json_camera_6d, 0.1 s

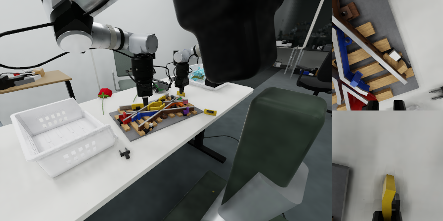R 114 -135 1116, 0 88 47, 61 -38 70, 9. L -97 -43 701, 0 88 48, 22 46 -86, 17. Camera 447, 0 -88 -48
{"right": {"position": [0.114, -0.135, 1.116], "rotation": [-0.792, -0.286, 0.540, 0.611, -0.376, 0.697], "gripper": 0.009}, "left": {"position": [-0.097, -0.043, 0.701], "rotation": [0.976, -0.106, 0.192, 0.220, 0.463, -0.859], "gripper": 0.017}}

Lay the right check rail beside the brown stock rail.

{"right": {"position": [0.114, -0.136, 1.116], "rotation": [-0.792, -0.288, 0.539, 0.611, -0.377, 0.696], "gripper": 0.000}, "left": {"position": [-0.097, -0.043, 0.701], "rotation": [0.975, -0.107, 0.193, 0.221, 0.462, -0.859], "gripper": 0.016}}
